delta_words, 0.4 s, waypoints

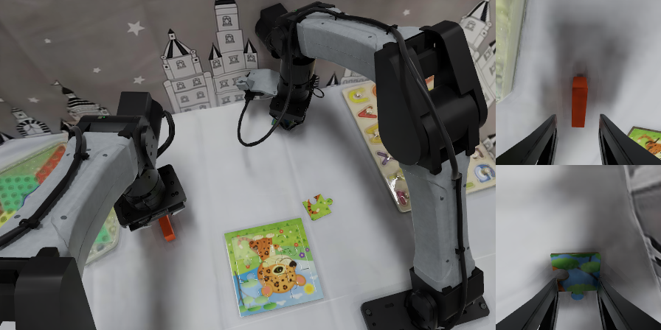R 85 671 441, 1 100 0, 32 0 95, 38. L -151 624 215, 0 100 -2, 90 1 44, 41. Camera 684, 0 90 44, 100 0 0

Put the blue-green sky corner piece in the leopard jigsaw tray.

R left 5 up 40 near 32 ccw 12 close 12 L right 0 close 1
